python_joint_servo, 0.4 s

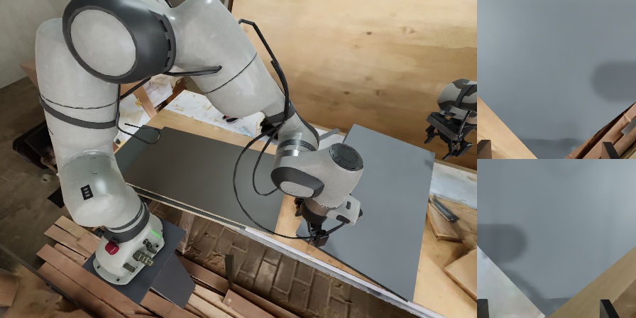R joints 6 56 -14 -63 12 117 -138, 772 -457 85, 1 -1 -100, 77 64 0, 88. L joints -30 21 -34 -129 22 145 -31, 226 -66 73, 0 0 -100, -77 -64 0, 88. Camera -123 -5 744, 59 28 -76, 43 -90 0
right.servo_j([0.108, 0.977, -0.251, -1.095, 0.213, 2.047, -2.409])
right.gripper.move(0.088)
left.servo_j([-0.526, 0.374, -0.592, -2.249, 0.379, 2.522, -0.546])
left.gripper.move(0.088)

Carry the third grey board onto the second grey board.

right.servo_j([0.217, 0.622, -0.281, -1.647, 0.198, 2.229, -2.277])
left.servo_j([-0.318, 0.145, -0.674, -2.425, 0.175, 2.533, -0.134])
